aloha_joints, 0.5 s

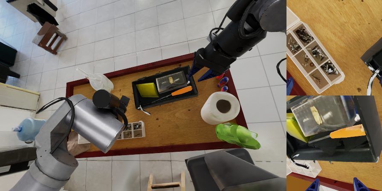R joints -61 -26 23 -89 -75 93 -12, 398 35 176, 1 58 -82, -45 -73 -52, 42. L joints -85 102 -75 -126 84 78 -6, 339 366 196, 25 24 -94, 71 -71 1, 102. Camera 208 138 703, 33 20 -92, -25 -92 -29
[-1.476, 1.773, -1.318, -2.207, 1.461, 1.365, -0.104, 0.99, -1.056, -0.460, 0.397, -1.547, -1.312, 1.616, -0.204, 0.40]

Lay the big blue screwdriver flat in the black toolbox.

[-1.476, 1.773, -1.318, -2.207, 1.461, 1.365, -0.104, 1.00, -0.938, -0.541, 0.290, -1.579, -1.380, 1.587, 0.338, 0.41]
